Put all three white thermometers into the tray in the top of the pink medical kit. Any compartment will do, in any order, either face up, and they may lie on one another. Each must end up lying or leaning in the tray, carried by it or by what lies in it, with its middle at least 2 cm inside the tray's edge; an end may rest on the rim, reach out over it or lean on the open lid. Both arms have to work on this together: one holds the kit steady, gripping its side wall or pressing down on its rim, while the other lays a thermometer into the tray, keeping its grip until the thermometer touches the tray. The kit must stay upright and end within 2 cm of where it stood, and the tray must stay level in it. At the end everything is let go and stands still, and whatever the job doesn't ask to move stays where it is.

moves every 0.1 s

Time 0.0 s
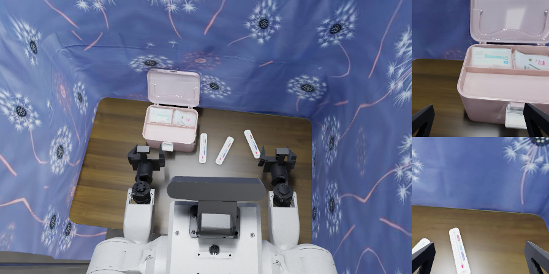C569 R564801357501534594600500498089e555793198 L440803359500535594600503498089e442792200

R499505502499499499500e499501503
R493518508497494498500e496505510 L503501501
R488536515493490497500e493509520 L503501501
R486551520490487497500e490512530
R483556521488485498500e487513535
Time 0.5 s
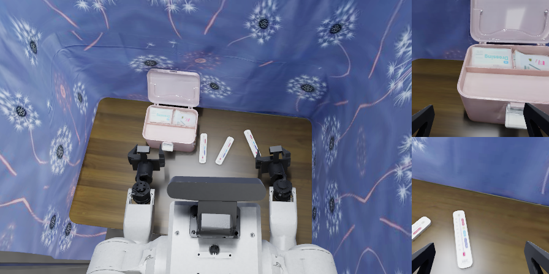C569 R560818361489546588599495515089e553796205 L440803359500535594600503498089e442792200

R483558517486486499500e487512536
R483553513487487500500e488510534
R484541510489489501500e490508528
R489524507493494501500e493505520
R493507506498498501500e496502510
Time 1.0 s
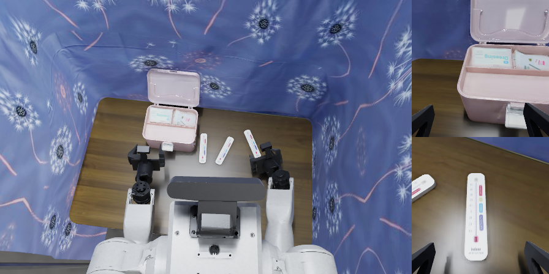C569 R555840365476563574595499532089e549799217 L440803359500535594600503498089e442792200

R495499504
R496498502
R496498502
R495499502
R496498502
R498498502
hold
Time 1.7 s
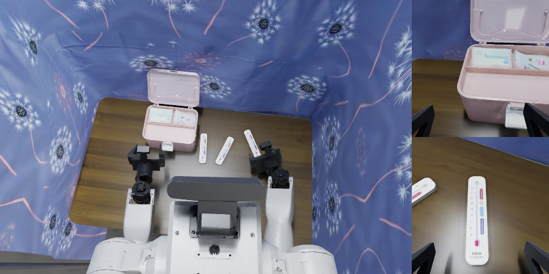C569 R554839366475562574595499532089e549800218 L440803359500535594600503498089e442792200

hold
hold
hold
R495509509500499500472 L495504513496501499485
R490517518500499500472 L491509527492502499485
R491515518500499500485 L491504530494502500492
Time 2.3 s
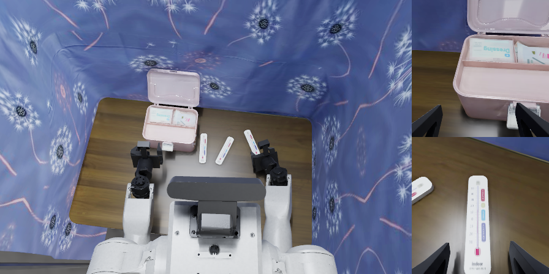C569 R553843368474562574594500533059e549800221 L440807363502542591600502497073e441794205

R492511514500499500493e511503512 L488499532496502500484
R496512510500500500493e514502509 L489504532493503499484
R500513506 L490508526493502500492
R505510503 L488503529495502500485
R501508502 L489504533493503499485
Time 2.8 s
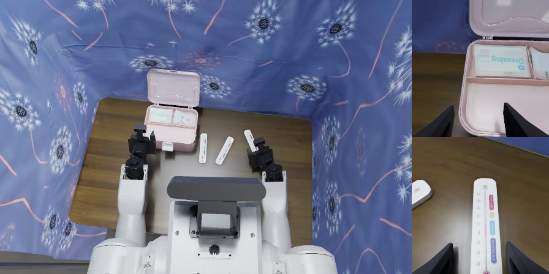C569 R549849373473562574594501534052e552801226 L436811378506553585600501492044e435800224

R501505502e510500502 L489506527493503500492
R501504502e511500501 L489508527496502500488
R503503501 L491516525496502500488
R503502501 L493520516495501500494
R501501500500500499469 L496512508
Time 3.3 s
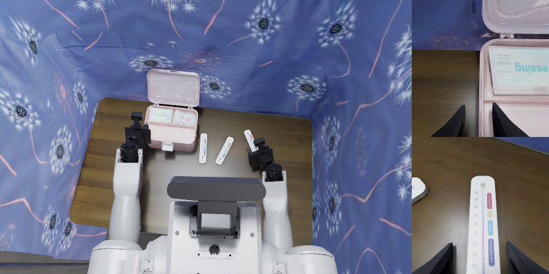C569 R550850374473562574594500534046e554801226 L430817389507560579600500490027e429801238

R501501500500500500469 L501509504e492499501
R501500500500500500483 L502508501501501499487e492499499
R501501500500500500492e506500499 L498505499500500500487
R501501500500500500492e506500499 L497500499500500501493
R501501499500500499492
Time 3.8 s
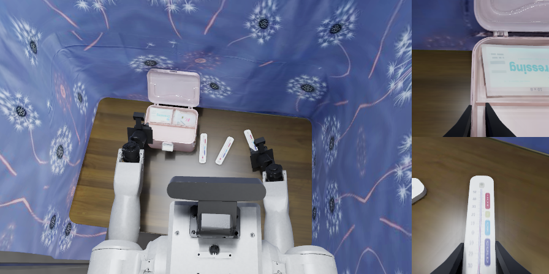C569 R550850374473562574594500534030e555801226 L432820390510560580599499489013e428801239

L498499500
L498499500
R499490500 L499500500500500500487
R498479500 L499500500500500500487
R492468501502497501490
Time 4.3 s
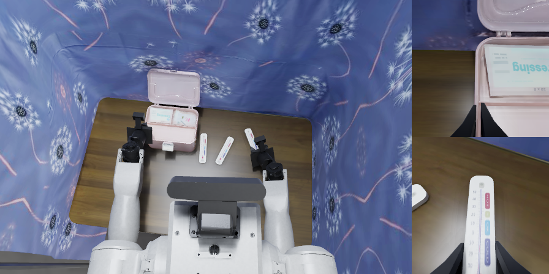C569 R550845375474562574594500534030e555801226 L432820390509560580599500489004e428801239

R488464501503496501490
R490474500502497501490
R487476500502496501490
R483474499502495501490
R485476500502496501490 Le493499500
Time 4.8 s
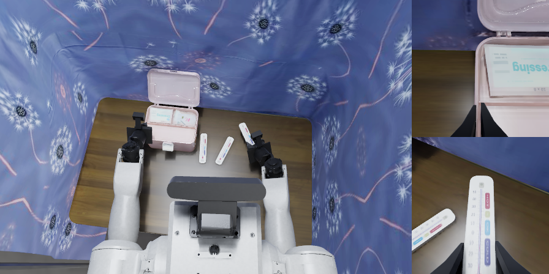C569 R544833375468559574592500540030e557801226 L432820390509560580599500489004e428801239

R486474501503496501490 Le492498500
R485476501502495501490
R485475502502496501490
R492483503502498500490
R494486502502498500490
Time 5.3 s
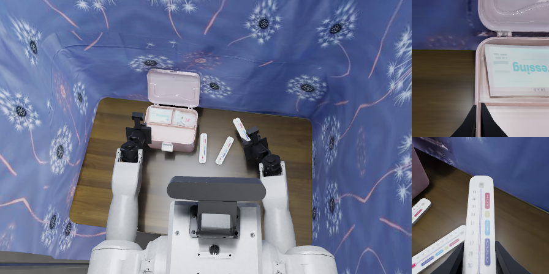C569 R537822376463556574589500545030e558801227 L431820390510560579599499488004e426800239

R493488500501497501490
R493488501
R494487502502499500490 Le491498500
R494489502502498500490 Le490498500
R494492500
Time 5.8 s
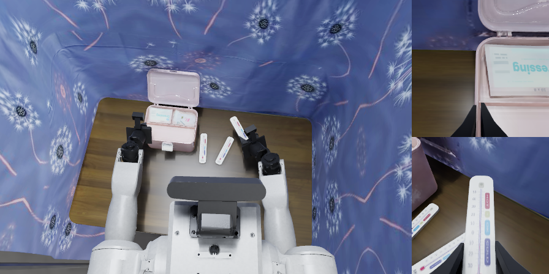C569 R534817376460555574588500548030e559802228 L431820390509560580599499489004e424800239

R496492501
R495491501501499501490 L502501499
R495491501
R497494501
R497497500 Le493498500
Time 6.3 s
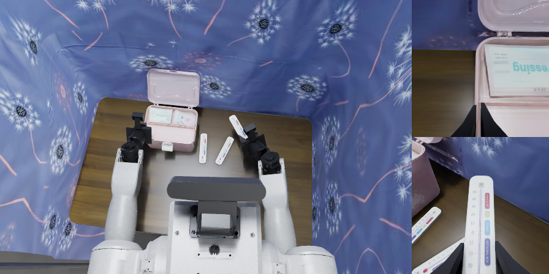C569 R533815376459554574587500549030e559802229 L431820390509560580599500489004e424800239

R497498500 Le493498500
R498498500
R498498500
R498498500
R498499500
hold
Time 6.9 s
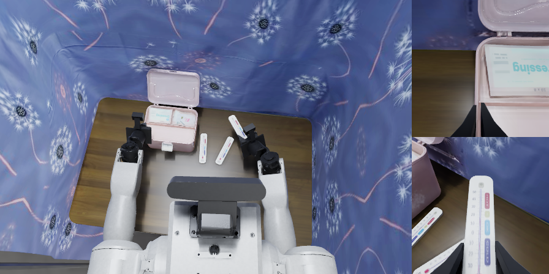C569 R533814376459554574587500549030e559802229 L431820390509560580599499489004e422800238

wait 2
R498500501500499500490e501500502
R492500503500497500490e501501505
R483499505500494501490e499501510
R475500507500492500490e498502515
R468499509501490500490e497502520
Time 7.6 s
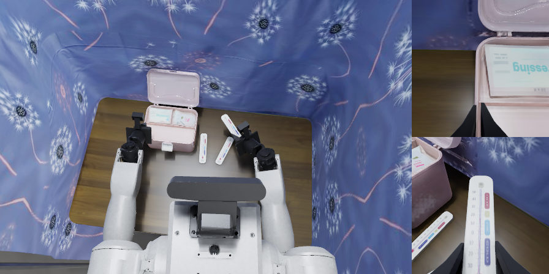C569 R524814378451553569582501557030e559802234 L431820390509560580599499489004e422800238

R461498510501488501490e496502524
R458497510500487500490e495501528
R455496510500485499490e494501532
R451495509500484499490e493500534
R451495508500483499490e493499536
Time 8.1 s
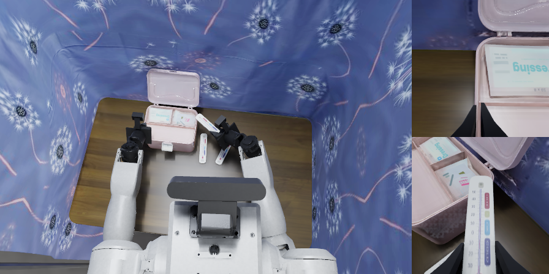C569 R503814381436554555566502575030e557803246 L431820390509560580599499489004e422799238

R452495506500483498490e494497536
R455496504500483497490e494496536
R458496502500483496490e494495536
R462497501500483495490e494494535
R465498500500484495490e494493533
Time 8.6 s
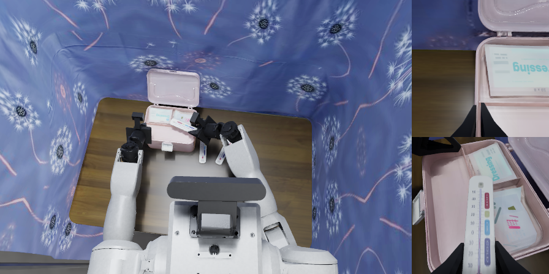C569 R478813381425560529536500593030e555800264 L431820390509560580599499489004e422799238

R470498500500485495490e494493531
R475499498500486495490e495492528
R480500499500488495490e495493525
R484500499499490495490e496493522
R488500500499493495490e497494518
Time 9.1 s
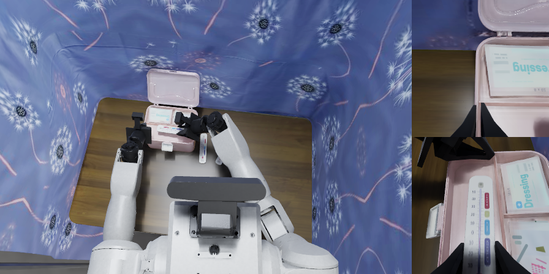C569 R466814379426566510514500599030e553797277 L431820390509560580599499489004e422799238

R492499500500495497490e498495513
R496500501500497498490e498497507
R499502500e499499503
hold
hold
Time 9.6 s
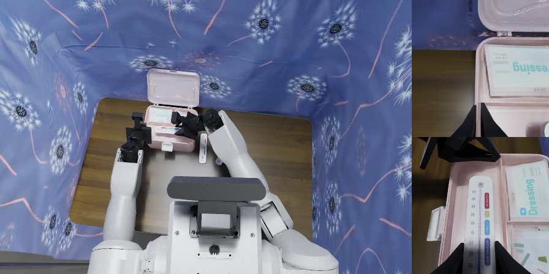C569 R465814379427568507510500599030e552796280 L431820390509560580599499489004e422799238

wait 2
R498503500
R497505500
R497505499
R497506499501499500490
R497508499
R497507499
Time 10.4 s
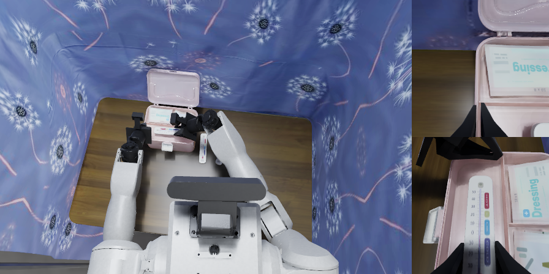C569 R463816379427568507509500600030e552796280 L431820390509560580599499489004e422799238

R498506499
R498507499
R499507499e504500501
R499507498e505500501
R500508498
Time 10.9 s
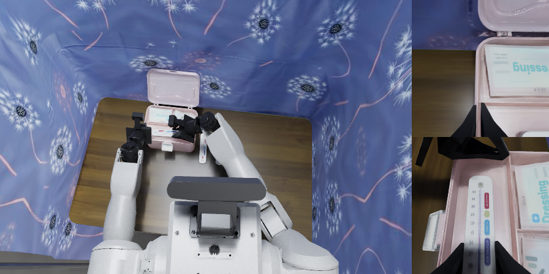C569 R461819378427568506508500600030e552796280 L431820390509560580599499489004e422799238

R503508501
R503506502
R502506501
R502507500
R502507500
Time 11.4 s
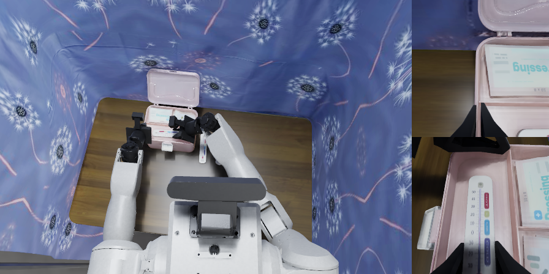C569 R461821378427568506508499600030e552796280 L431820390509560580599499489004e422799238

R502507500
R502508500
R502509500
R500500500500500500490
R500500500
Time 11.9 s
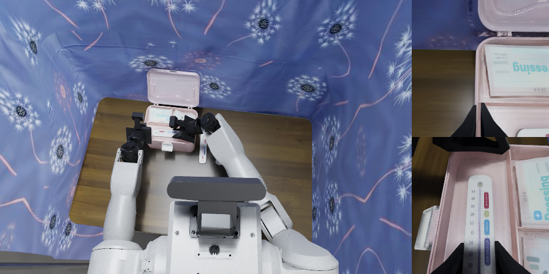C569 R461821379426567506508499600030e552796280 L431820390509560580599499489004e422799238

hold
R501502500
R501502500500500500514
R502502500500500500509
R501502500500500500505
hold
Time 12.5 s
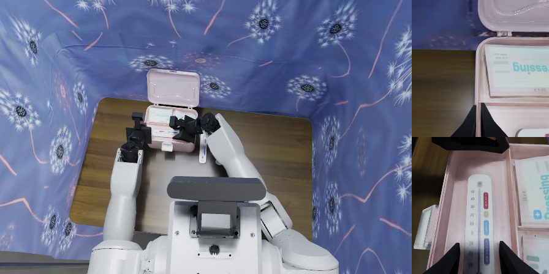C569 R462822379426567506508499600039e552796280 L431820390509560580599499489004e422799238

hold
hold
R500493499
R501486499
R505474500500500503524
R509467500500500506524
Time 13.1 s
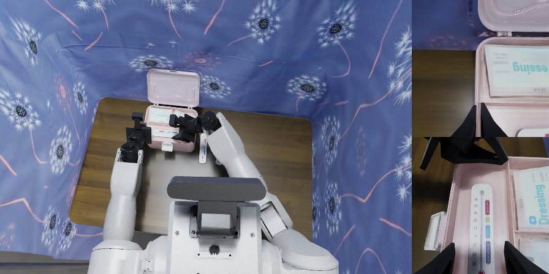C569 R461817378425566506507499600049e552796280 L431820390509560580599499489004e422799238

R509479501501501504513
R504495499
R500504496
R499503496
hold
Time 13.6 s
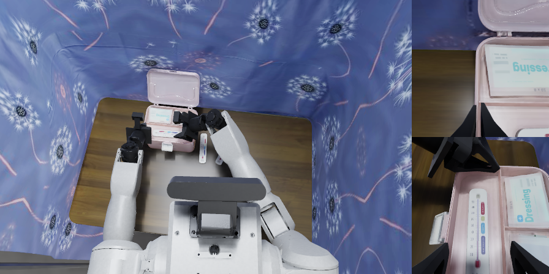C569 R464811379423563508508498600061e554796279 L431820390509560580599499489004e422799238

hold
R499500501e500500501
R499499502500501501500e500500499
R498498503501504502500e501501497
R498497505503506503500e502502494
R498497504503507504500e503503490
R499497504503508505500e504504488
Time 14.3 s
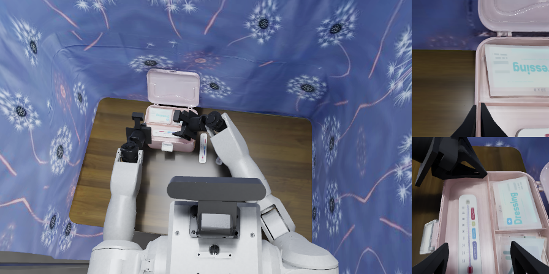C569 R463809382421560516516495599061e554797277 L431820390509560580599499489004e422799238

R500496506504510506500e505504486
R501495507504512506500e505505485
R503495506504514506500e506505483
R505494506504515507500e506505481
R508494505503516507500e506505480
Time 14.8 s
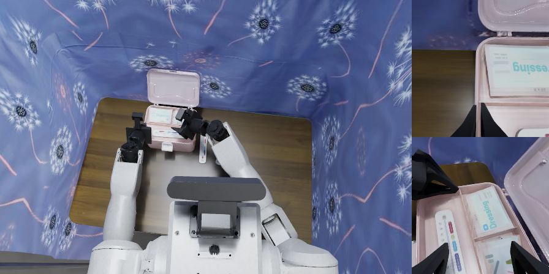C569 R464806387422548540540490591061e556799270 L431820390509560580599499489004e422799238

R512496506502517506500e506505479
R515496505502518506500e507504479
R518496503502519506500e507504477
R522498500500519506500e507504476
R525500499499519505500e507503476
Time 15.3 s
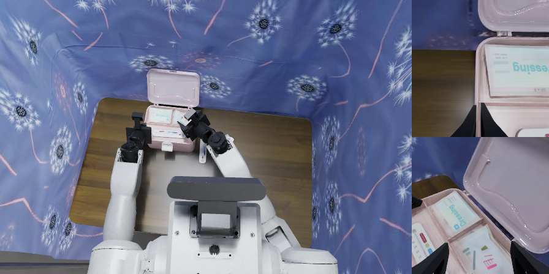C569 R473802390436538567570493571061e559801260 L431820390509560580599499489004e422799238

R528502497498520504500e507503476
R531503495498521504500e508502476
R531505490497520503500e508502475
R532508487496519502500e507501476
R533509485495519502500e507501477
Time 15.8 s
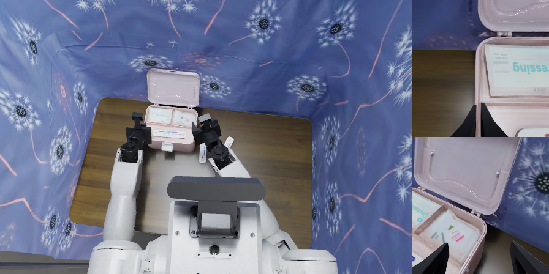C569 R490803388463537585592500540061e561802248 L431820390509560580599499489004e422799238

R533510483494518502500e507500478
R532511481494517501500e506500478
R531511479494516500500e506499479
R529512478493515499500e506499481
R526511477493514499500e505499482
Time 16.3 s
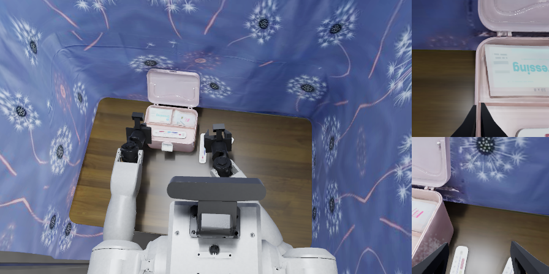C569 R508809378494548588600503505061e564802237 L431820390509560580599499489004e422799238

R524510478494513499500e505499484
R521509478494511499500e505498485
R519508480495509499500e504498486
R516506483496507498500e504498489
R513505485496506499500e503499491
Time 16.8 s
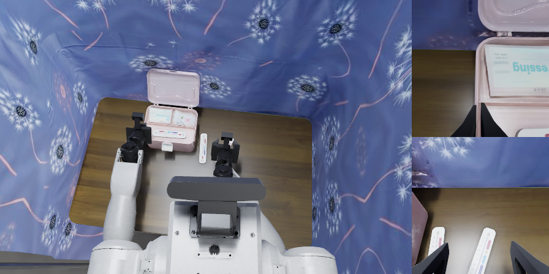C569 R518813368510555583599501487061e566801231 L431820390509560580599499489004e422799238

R510504489497504499500e502499494
R505502494e501499496
R502501497e501500499
hold
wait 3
R499515502499501500500
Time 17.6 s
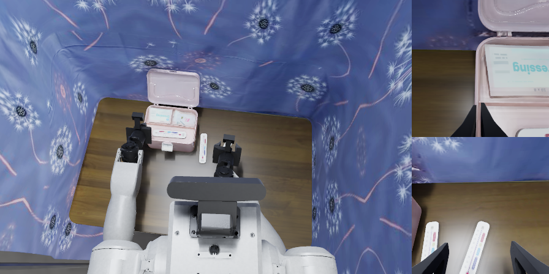C569 R519814366513557581599500485061e566801229 L431820390509560580599499489004e422799238

R497530504498501500500
R497524503e477501490
R496522503498500501500e470501488
R493527502498502502500
R492525500
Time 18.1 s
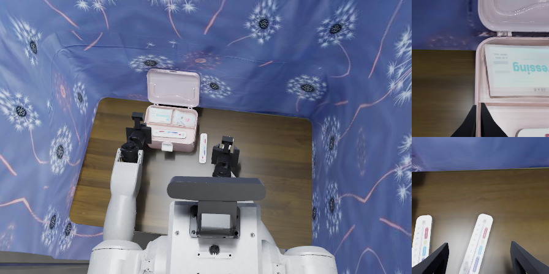C569 R519826367514559580599500483061e559801227 L431820390509560580599499489004e422799238

R496525502e483500495
R496527506499500501500e482500499
R496523502
R492524500
R496528505499500500500
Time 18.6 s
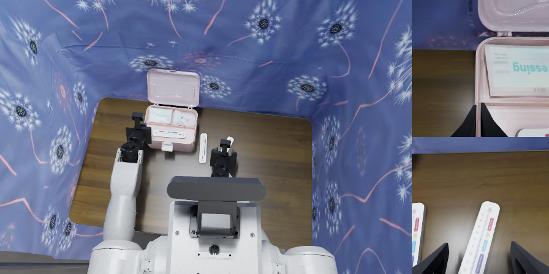C569 R517838368513561578599500483061e554801226 L431820390509560580599499489004e422799238

R498523503
R498514505
R497511507
R498513505
R499511503
